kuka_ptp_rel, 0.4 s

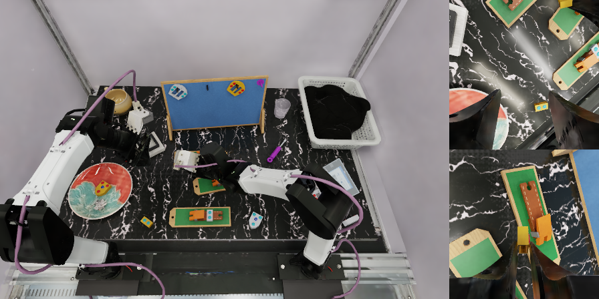R joints 49 104 58 9 -1 -37, 323 45 83, 51 62 -59, 84 -23 48, 12. L joints -4 83 74 -58 29 26, 291 217 184, 30 -51 -81, -63 -74 23, 56. Camera -124 -21 889, 54 -2 -84, 0 -100 2

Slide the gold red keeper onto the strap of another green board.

R: PTP_REL {A1 -9.34, A2 -15.57, A3 -18.77, A4 6.73, A5 -22.23, A6 -29.55}
R: GRIP(0.4)
L: PTP_REL {A1 -10.35, A2 15.96, A3 13.35, A4 -5.02, A5 17.68, A6 18.07}
L: GRIP(56.4)
